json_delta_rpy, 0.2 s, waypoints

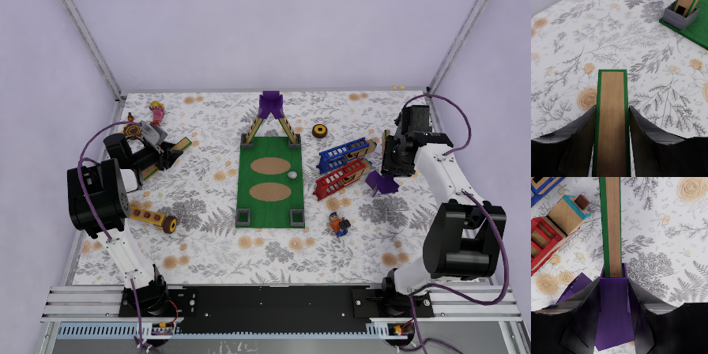R 337 -326 117, 45 -5 -89, -19 -98 -4, 25. L 456 308 64, 72 -66 -22, -69 -72 -9, 31. Camera -169 11 944, 51 1 -86, 1 -100 -1

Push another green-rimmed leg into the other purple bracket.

{"right": {"position": {"x": -8.8, "y": 18.9, "z": 48.8}, "rotation": {"roll": 1.1, "pitch": 2.0, "yaw": 5.3}, "grip": 0.00}, "left": {"position": {"x": -25.2, "y": -36.1, "z": 35.1}, "rotation": {"roll": 2.9, "pitch": -8.1, "yaw": -9.8}, "grip": 0.00}}
